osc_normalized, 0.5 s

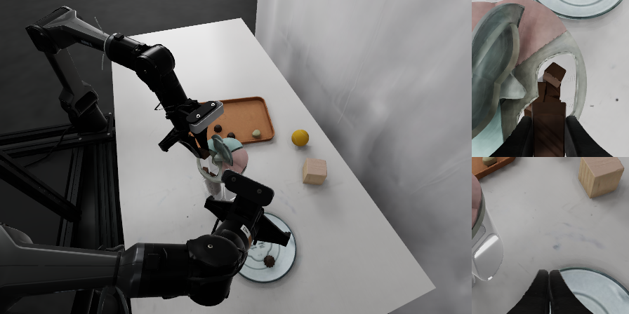R 389 -241 201, 52 53 -67, 70 -71 -1, 0. L 316 -52 185, 22 -40 -89, -82 -56 5, 19. Camera 282 -425 681, 18 54 -82, 95 -32 0

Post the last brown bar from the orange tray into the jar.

[0.000, 0.000, 0.000, 0.000, 0.000, 0.000, 0.99, 0.042, -0.084, -0.031, -0.007, -0.054, -0.090, 0.86]
